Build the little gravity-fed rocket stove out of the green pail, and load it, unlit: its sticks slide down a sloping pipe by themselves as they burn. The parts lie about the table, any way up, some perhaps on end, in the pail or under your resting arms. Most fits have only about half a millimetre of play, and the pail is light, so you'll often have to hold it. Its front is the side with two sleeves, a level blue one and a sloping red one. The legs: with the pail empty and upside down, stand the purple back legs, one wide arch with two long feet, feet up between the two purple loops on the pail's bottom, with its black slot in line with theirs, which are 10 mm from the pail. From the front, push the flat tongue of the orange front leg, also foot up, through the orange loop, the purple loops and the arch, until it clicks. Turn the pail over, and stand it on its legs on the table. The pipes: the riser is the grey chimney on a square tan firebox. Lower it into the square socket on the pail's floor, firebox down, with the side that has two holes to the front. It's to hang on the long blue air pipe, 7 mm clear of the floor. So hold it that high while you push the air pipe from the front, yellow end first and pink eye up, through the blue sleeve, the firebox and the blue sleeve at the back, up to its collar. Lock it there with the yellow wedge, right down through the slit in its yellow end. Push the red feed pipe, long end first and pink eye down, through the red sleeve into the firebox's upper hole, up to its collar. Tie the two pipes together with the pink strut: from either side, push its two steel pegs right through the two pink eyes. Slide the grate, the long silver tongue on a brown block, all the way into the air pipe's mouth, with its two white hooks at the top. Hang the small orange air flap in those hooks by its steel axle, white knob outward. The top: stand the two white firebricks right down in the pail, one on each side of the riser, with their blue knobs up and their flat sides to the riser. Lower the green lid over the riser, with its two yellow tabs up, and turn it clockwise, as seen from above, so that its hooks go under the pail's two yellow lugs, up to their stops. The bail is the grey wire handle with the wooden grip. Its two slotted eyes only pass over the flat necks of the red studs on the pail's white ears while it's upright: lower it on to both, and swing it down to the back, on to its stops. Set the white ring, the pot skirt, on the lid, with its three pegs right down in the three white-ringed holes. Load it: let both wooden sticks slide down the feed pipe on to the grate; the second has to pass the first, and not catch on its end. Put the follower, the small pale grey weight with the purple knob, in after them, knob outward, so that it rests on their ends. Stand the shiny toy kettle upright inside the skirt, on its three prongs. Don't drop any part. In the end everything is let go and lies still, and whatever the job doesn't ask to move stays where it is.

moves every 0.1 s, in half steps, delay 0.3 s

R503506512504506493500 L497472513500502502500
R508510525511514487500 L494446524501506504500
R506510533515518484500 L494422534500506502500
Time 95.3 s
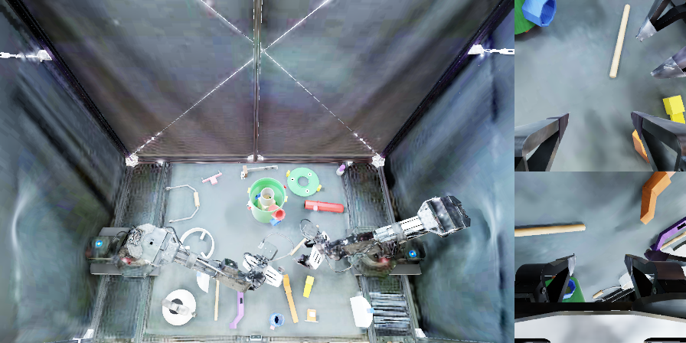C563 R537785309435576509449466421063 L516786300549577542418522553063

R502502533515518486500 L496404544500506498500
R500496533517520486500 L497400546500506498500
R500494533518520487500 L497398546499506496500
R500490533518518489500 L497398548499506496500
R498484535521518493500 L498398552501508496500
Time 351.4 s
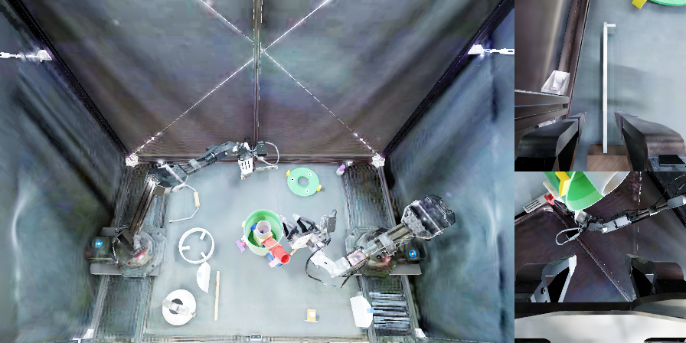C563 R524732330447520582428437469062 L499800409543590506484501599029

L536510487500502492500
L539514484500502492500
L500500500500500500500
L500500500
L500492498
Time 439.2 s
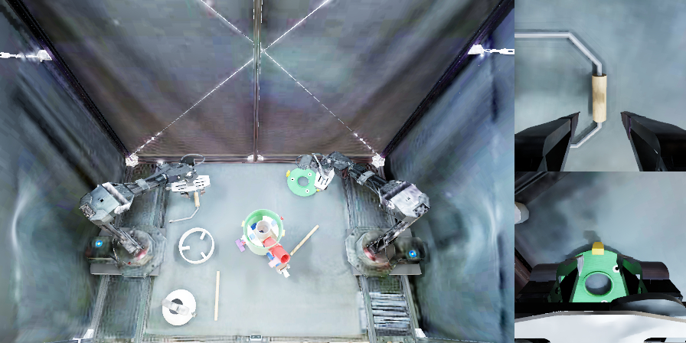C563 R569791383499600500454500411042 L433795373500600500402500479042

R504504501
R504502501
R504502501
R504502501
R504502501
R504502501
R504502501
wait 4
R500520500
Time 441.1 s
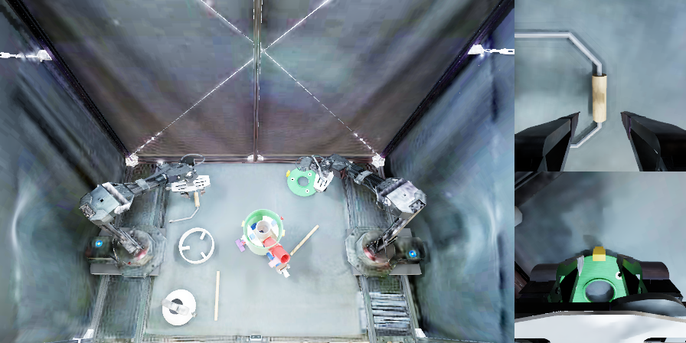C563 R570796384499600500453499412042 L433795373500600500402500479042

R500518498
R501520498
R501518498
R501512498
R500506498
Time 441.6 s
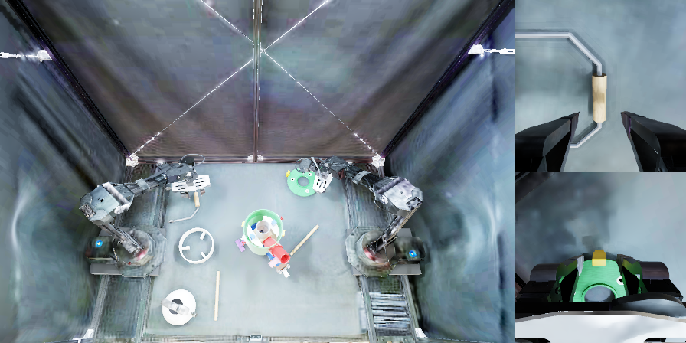C563 R570801384499600500452499412042 L433795373500600500402500479042

hold
hold
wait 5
R500500500500500500460
R502500500500500500460
R502500500500500500472
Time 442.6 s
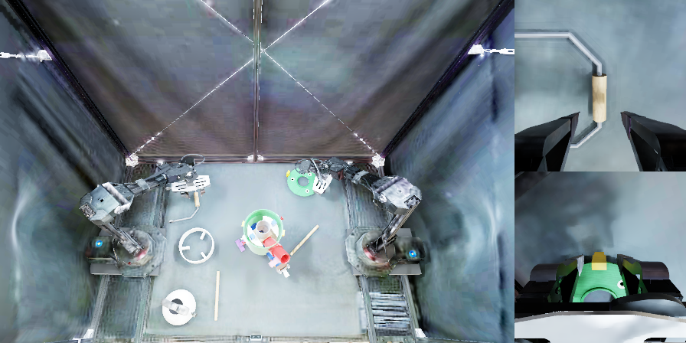C563 R570802384499600499452499412042 L433795373500600500402500479042

R500500500500500500484
R500500498500500500484
R500500498500500500484
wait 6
R500474498
R498450499
R485410487502494500490
R468380479504488501490
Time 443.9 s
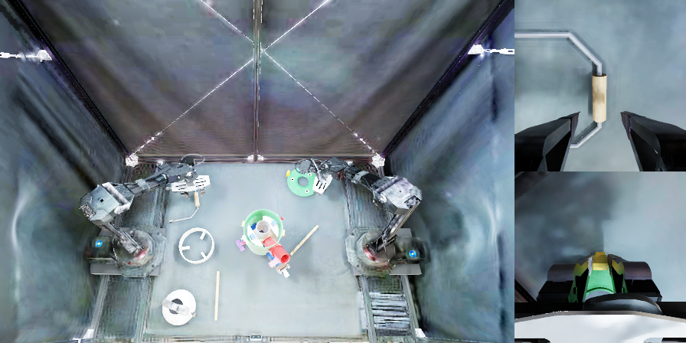C563 R570802383499600499452499412017 L433795373500600500402500479042

R452368464505482503490
R446368456505480503490
R445372452503480503490
R444374450503480503490
R443376446503478503490
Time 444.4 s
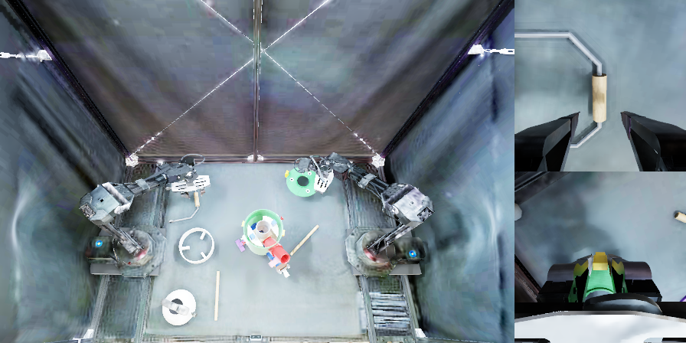C563 R565781376501600498460498408017 L433795373500600500402500479042

R441378443503478505490
R437380437503476505490
R435382436503476503490
R431390428503474503490
R430396427503472503490
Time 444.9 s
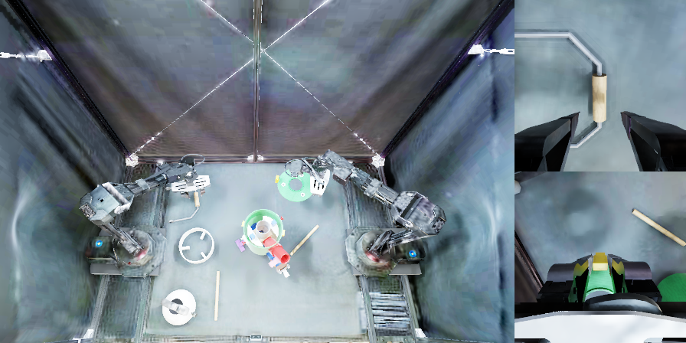C563 R554758363501600498476498403017 L433795373500600500402500479042

R424412418503468503490
R421426412500468502490
R415454406500466502490
R412478402500464502490
R427498421501472504490
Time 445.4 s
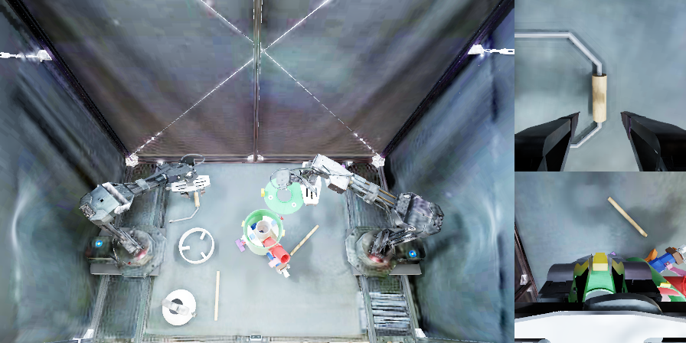C563 R541739348501600499495499400017 L433795373500600500402500479042

R446510441501480504490
R463516466501488504490
R470520477501492504490
R480520486
R487520491
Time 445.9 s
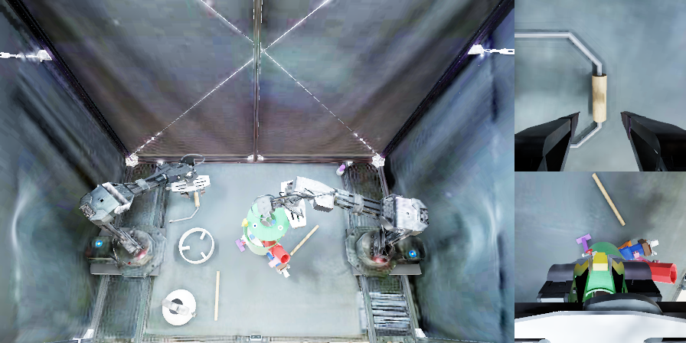C563 R526739329501600499518499402017 L433795373500600500402500479042

R493512496
R496506499
R496500499
R496498499
R496496499
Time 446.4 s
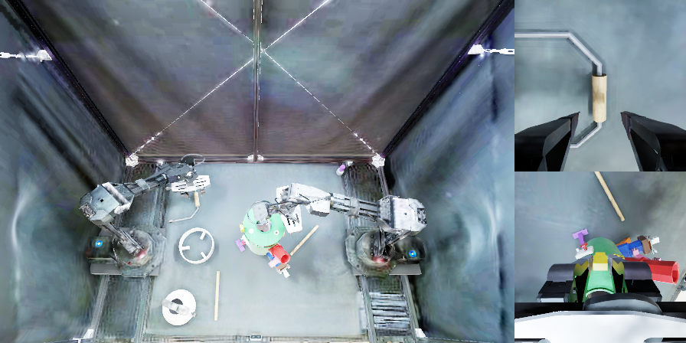C563 R524743328500600499520499402017 L433795373500600500402500479042

R496496499
R496496499
R496496499
R496496499
R498496499
R498496499
R498496499
R498496499
R498496499
R498496500
R498496500
R498496500
R498496500
R498496500
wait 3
R500512500
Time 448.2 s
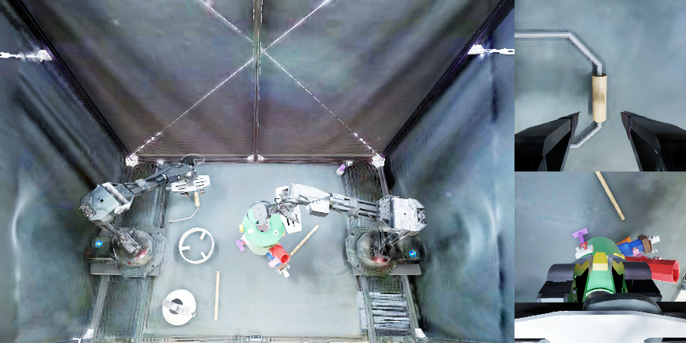C563 R523742328500600499520499402017 L433795373500600500402500479042

R500522500500498500490
R502530500
R504524499
R504520499
R504520499
R504514499
R504516499
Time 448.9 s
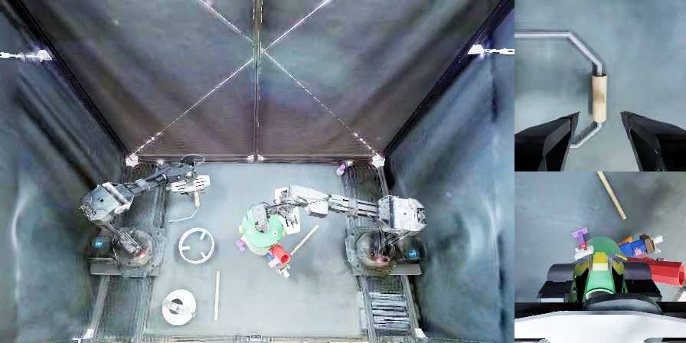C563 R522746328499600499520499402017 L433795373500600500402500479042

R506518499
R506522501
R504516501
R504514501
R504510501
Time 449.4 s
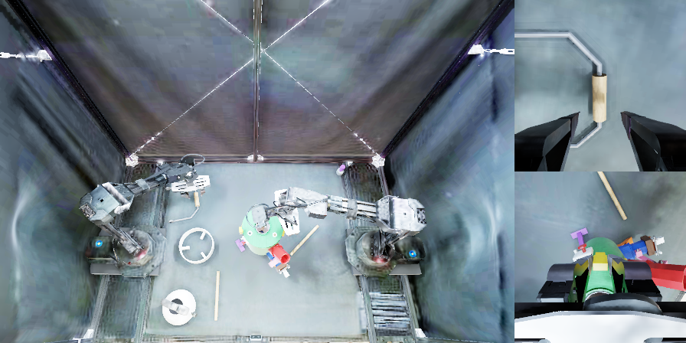C563 R523748328499600499520499402017 L433795373500600500402500479042

R504508501
R504506501
R504506501
R504506501
R502504501
hold
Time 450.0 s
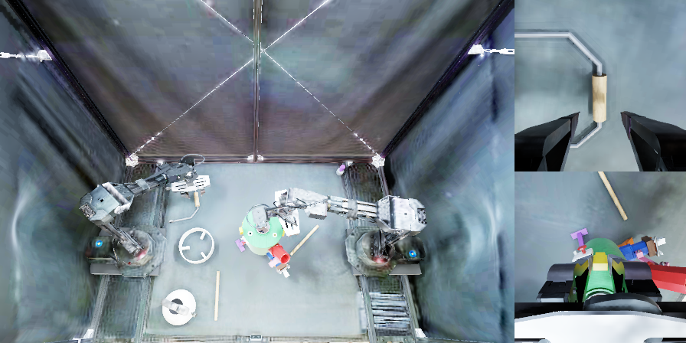C563 R523750328499600499520499402017 L433795373500600500402500479042

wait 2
R502500493500510498490
R502500485499520496490
R503500479499528496490
R503500477500530498490
R501500477500530498490
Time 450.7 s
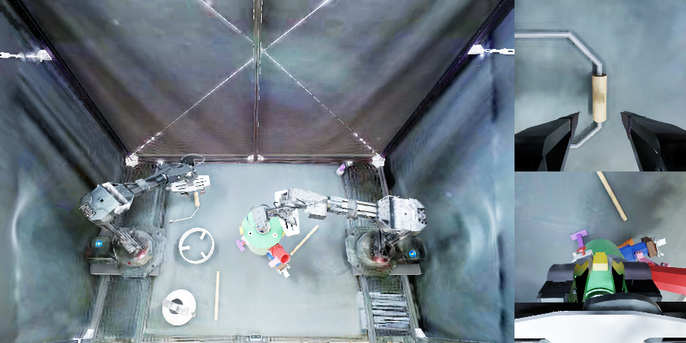C563 R523750327500600499515499401017 L433795373500600500402500479042

R503500479500530498490
R503500479500528500490
R501498479500526500490
R500498484500520500490
R498500484500520500490
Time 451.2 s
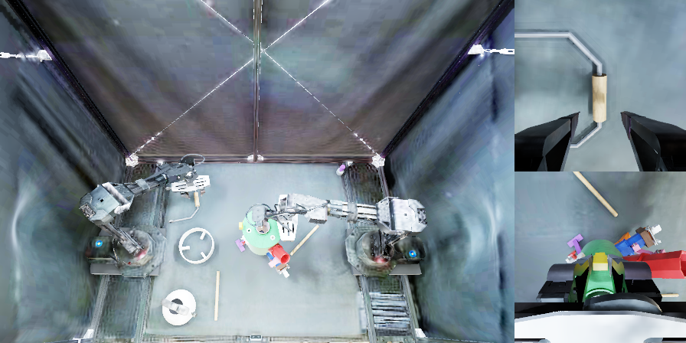C563 R523750323501600499492499400017 L433795373500600500402500479042

R500500484500522500490
R498500484500520500490
R500500490502510500490
R501500496
hold
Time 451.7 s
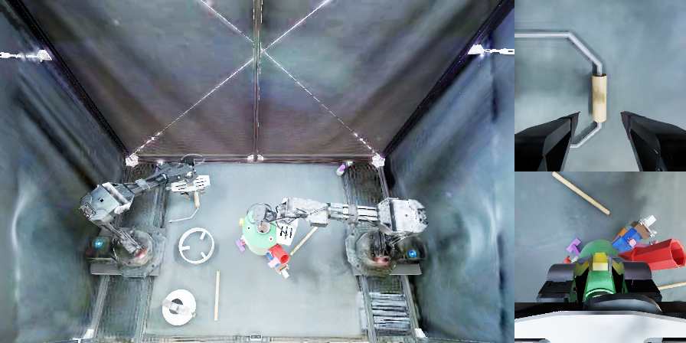C563 R522750319500600498477499403017 L433795373500600500402500479042

hold
hold
R501500498500504500519
R501500498500502500519
R501498498500500500516
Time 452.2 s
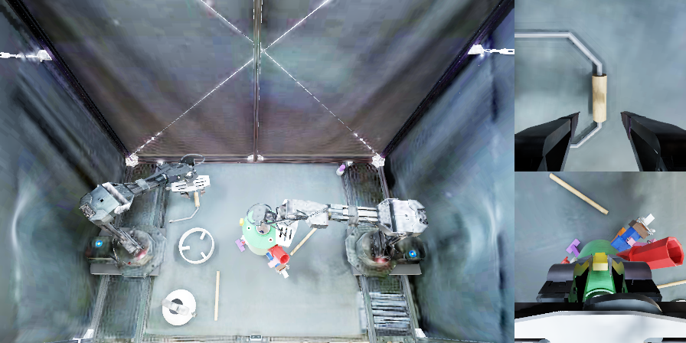C563 R522750319500600499475499403017 L433795373500600500402500479042

hold
hold
hold
hold
L500518500
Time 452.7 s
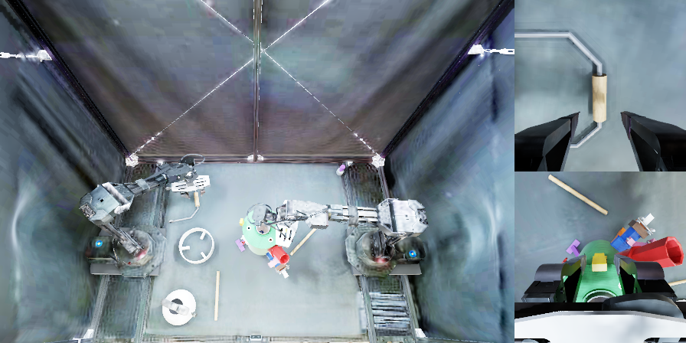C563 R522750319501600499474499403035 L433795373500600500402500479042

L500534498
L500540498
L500528498
L500524498
L500522498
L500522498
L498520499
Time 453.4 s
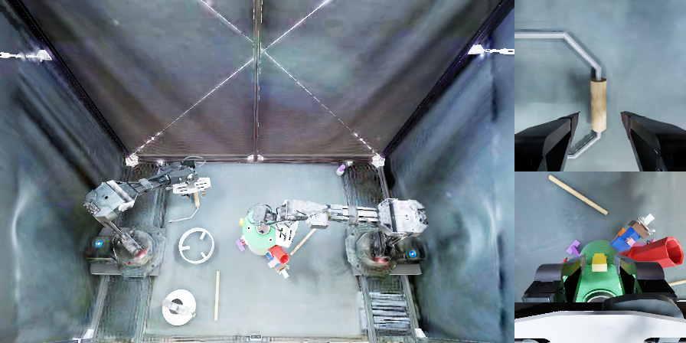C563 R523750319501600499474499403035 L433800373500600500402500479042

L498520499
L499520496
L500520498
L498512499
L498508499
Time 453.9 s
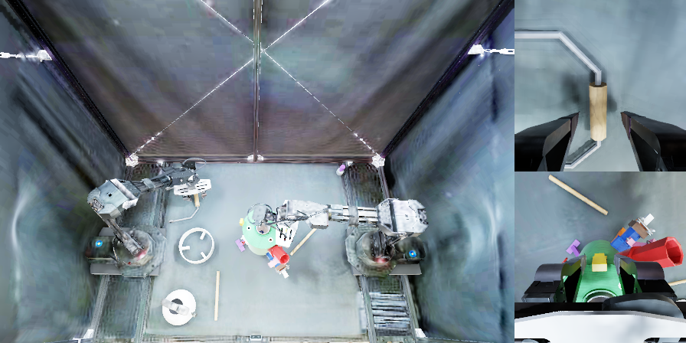C563 R523750319501600499474499403035 L433804373500600500402500479042

L497504497
L497504497
L500504498
L500504498
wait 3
L498502499500500500460
L498502499498500500460
L500500498500500500472
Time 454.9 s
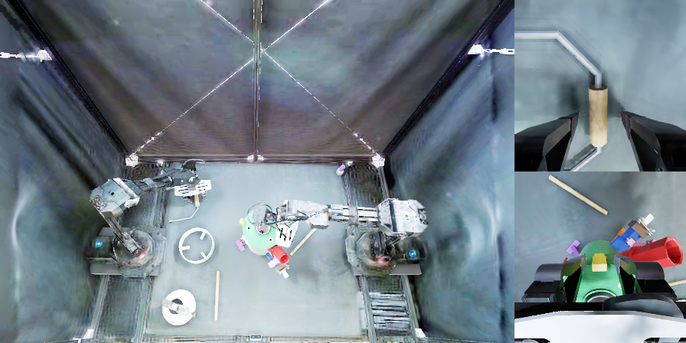C563 R523750319501600499474499403035 L433806373500600500402500479042

L500500500500498500484
L500500498500500500484
L500500500500500500484
R498480500
R500460500
R510428508500490502500
R522410515500480502500
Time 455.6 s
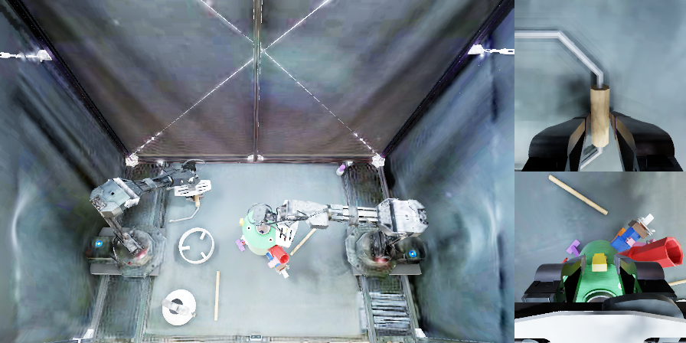C563 R523750319501600499474499403035 L433806373500600500402500479017

R557442531499456502500
R584486549499438502500
R594536555499436502500 L501476498
R591568552500440502500 L503452497
R576592541500448500500 L523416486492504492490
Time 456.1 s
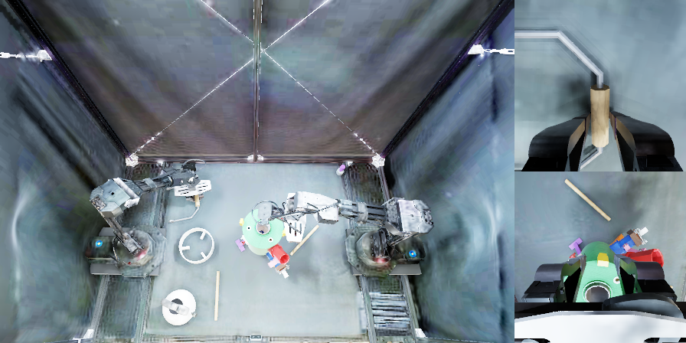C563 R529738321501600499496499400035 L433806373500600500402500479017

R567604537500454500500 L548388478487508481490
R558614533500462498500 L566376467483512473490
R551618531500466500500 L575374461480514470490
R546622528500470498500 L578374458480516468490
R543624524500472498500 L578372458481518465490
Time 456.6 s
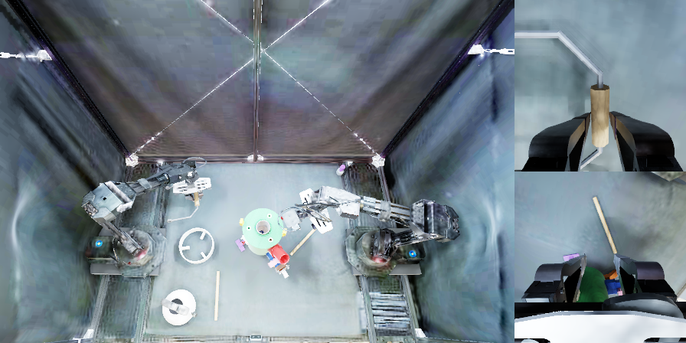C563 R549755330499600499544499410035 L437792368505599490402503482017

R540622521500476498500 L576370457483518465490
R538620520500480498500 L572368458483520465490
R531600515499486496500 L572366458483520465490
R526582512499490494500 L570366456485522463490
R520564507499494494500 L569364454484522461490
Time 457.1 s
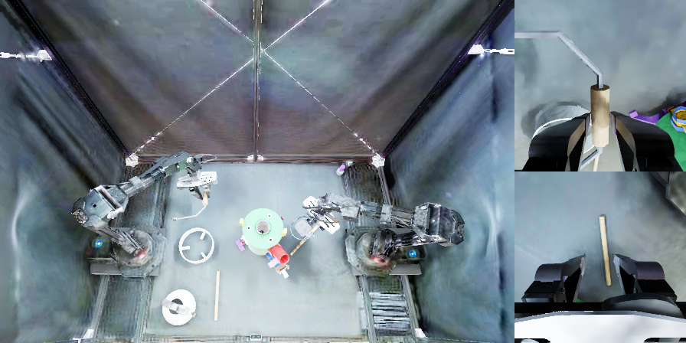C563 R557780335498600500564501423035 L451768359524593472403522490017

R518554506497494495500 L569362452486522458490
R516544504497496495500 L569364452485524456490
R515538502497498495500 L570366450485526454490
R513526501 L571372447484528452490
R510520500 L573374447484528450490
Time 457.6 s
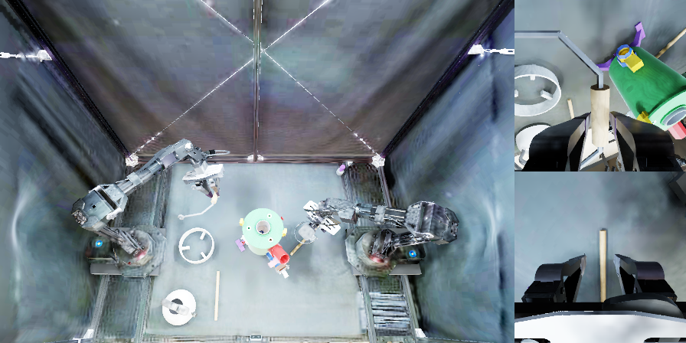C563 R560791337498600500569501428035 L465742351541580455411545499017

R510516500497502495500 L578378442482530445490
R510514500497502495500 L580382439483530440490
R510512500 L587394433481532433490
R510514498497502495500 L592400430481534424490
R510514498497502495500 L595432427480534420490
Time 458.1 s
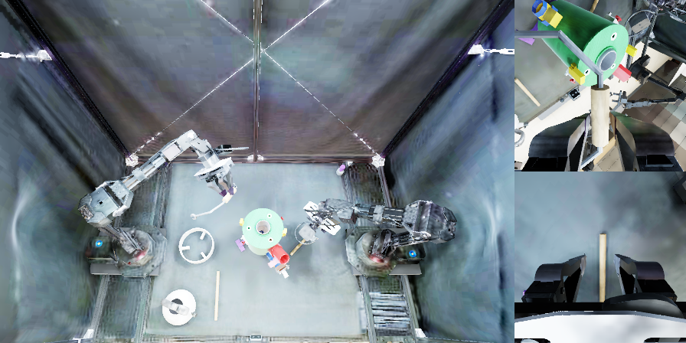C563 R561793337498600500570502428035 L481719341555555437433574505017

R510514498497502495500 L597456425479534416490
R510512498497502495500 L575482438481526433490
R510512498497502495500 L554498454484518450490
R508512498 L534508469488510466490
R508512498 L523514478491508473490
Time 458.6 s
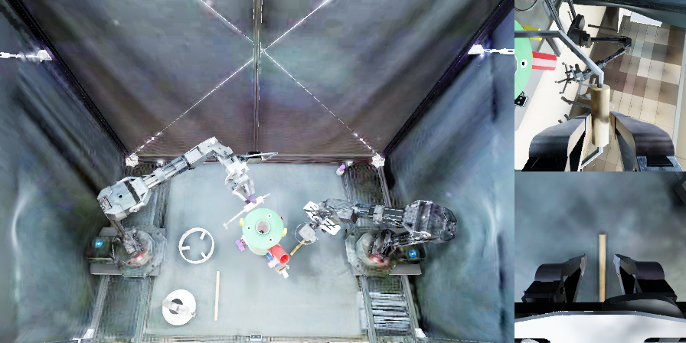C563 R561793337498600500570501428035 L500710327557514419482598504017

R508512498 L512510483494506483490
R508512498 L505506486495504489490
R508512498 L499496488498502492490
R508510500 L498488490498502492490
R506508501 L500484490498502492490
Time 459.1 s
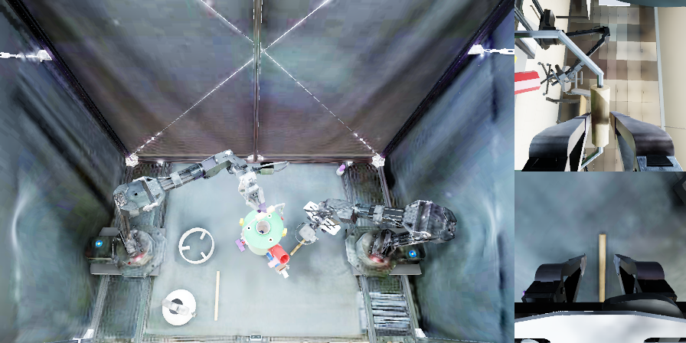C563 R561793337498600500570501428035 L506716324554502416497600500017

R504504501 L500482490498502492490
L500482490499502494490
L497482488501502494490
L497482488499502494490
L497482488501502494490
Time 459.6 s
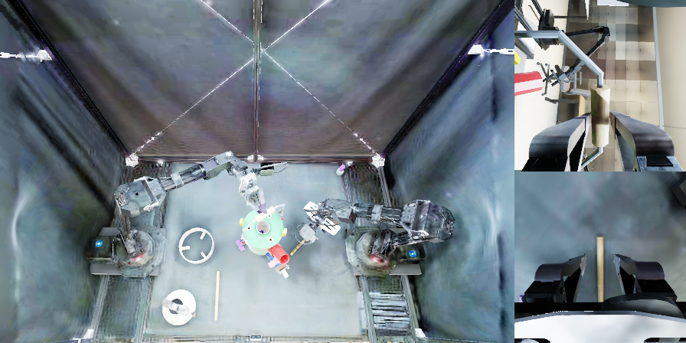C563 R562795337500600499569499428035 L506717324554501416496600499017

L497482488501502494490
L497480488499502494490
L497480488498502492490
L497480488498502492490
L497480488500502492490
L497480488501504494490
L497480488501504494490
L497480488501502494490
L497478488500502492490
L500480490500502492490
L497464480499504488490
L495448472498506482490
L496450474498506484490
L495456481501504485490
L495466489501502489490
L494474493502502491490
L494474493502502491490
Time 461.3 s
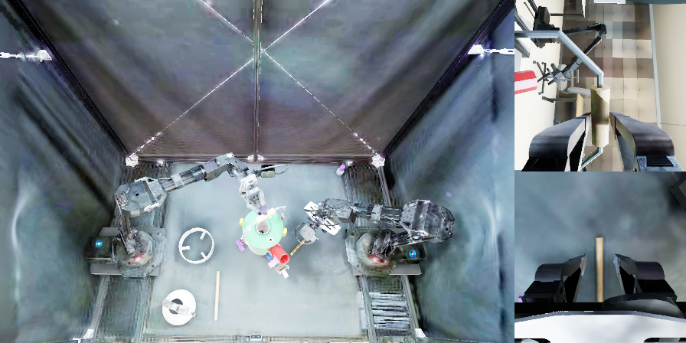C563 R562795337500600499569499428035 L506716322553499415498600498017

L495478497502500493490
L496480499502500493490
L496482501
L496484501501500496490
L498484500
L499484502
L498484500
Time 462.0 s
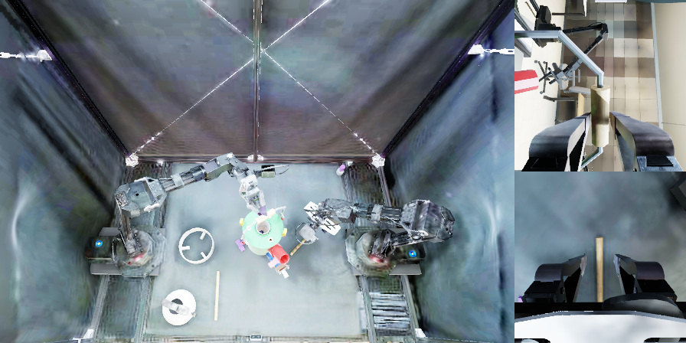C563 R562795337500600499569499428035 L506716322553500415498600499017

L498484500
L498482500
L498482500
L498482500
L498482500
L498484500
L498486500
L498490500
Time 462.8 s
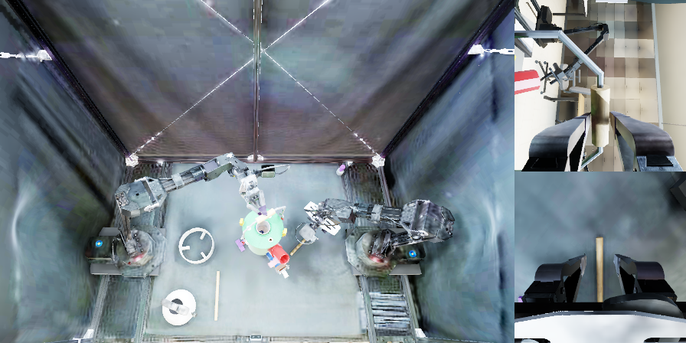C563 R562795337500600499569499428035 L506716323553500415498600498017

L498490499
L498492499
L498492499
L498492499
L498490499
L498490499
L498492499
L498492499
L498492499
L498492499
L498492499
L498492499
L498492499
L498492499
L500494500
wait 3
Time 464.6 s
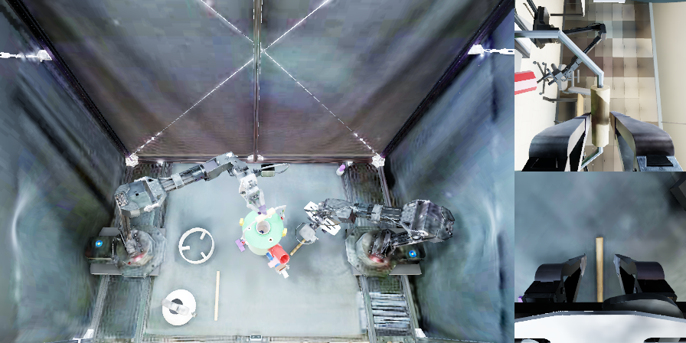C563 R562795337500600499569499428035 L506715323553499415500600499017

hold
L498512500
L498522500
L496530501
L496534499497502503490
L498530500
L500530500
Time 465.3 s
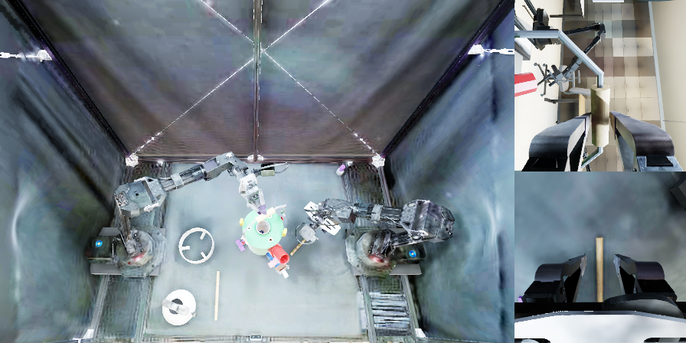C563 R562795337500600499569499428035 L505716323553499415502600500017

L502536501497500505490
L502538501497500505490
L502540501496500507490
L505536503496500507490
L505532503496500507490
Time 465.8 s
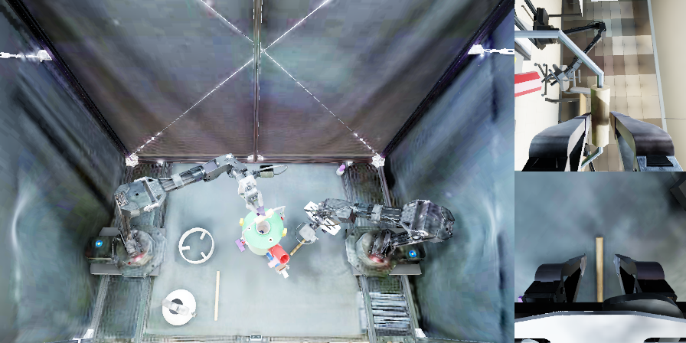C563 R562795337500600499569499428035 L505718322552498415504600500017

L505528503496500507490
L505528503496500507490
L505528503496500507490
L505528503496500507490
L505528503496500507490
L505528503496500507490
L502520501497500505490
L502512501
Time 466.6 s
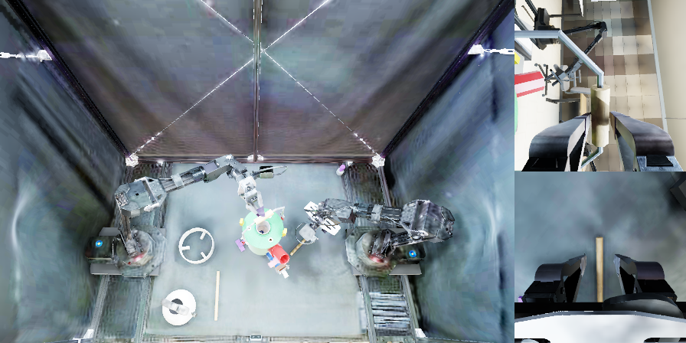C563 R562795337500600499569499428035 L505720322552498415503600500017

L500508500
L500506500
hold
hold
hold
